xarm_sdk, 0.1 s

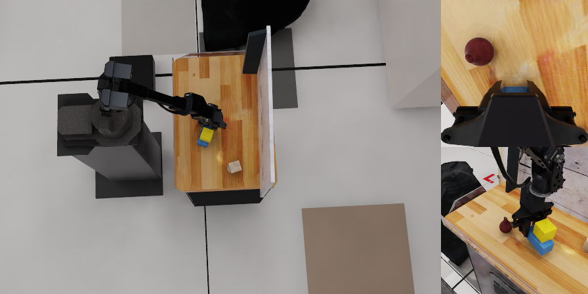R 273 -26 34, -4 1 -100, 93 -36 -4, 29. Camera 297 -381 1489, 0 19 -98, 100 -5 -1
arm.set_servo_cartesian([272.7, -25.9, 33.7, -177.6, 0.5, 69.1])
arm.set_gripper_position(446)

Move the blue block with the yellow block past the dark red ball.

arm.set_servo_cartesian([280.6, -28.2, 51.8, -179.9, 0.4, 69.0])
arm.set_gripper_position(0)
